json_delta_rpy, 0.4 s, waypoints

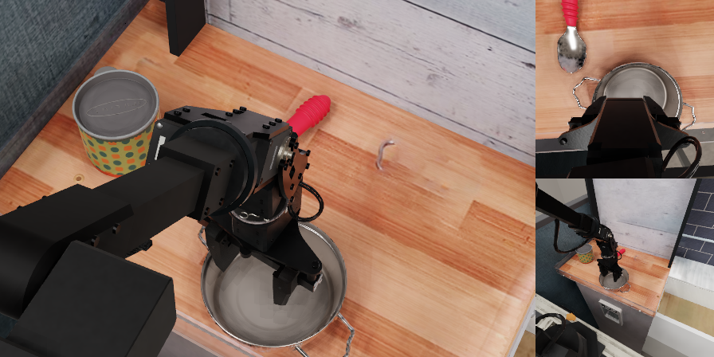R 255 40 32, 0 0 -100, -4 -100 0, 46. Camera 9 -121 624, 45 28 -85, 53 -85 0

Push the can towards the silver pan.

{"arm": {"position": {"x": -2.9, "y": 3.8, "z": 19.3}, "rotation": {"roll": -0.3, "pitch": -0.2, "yaw": 0.3}, "grip": 0.83}}
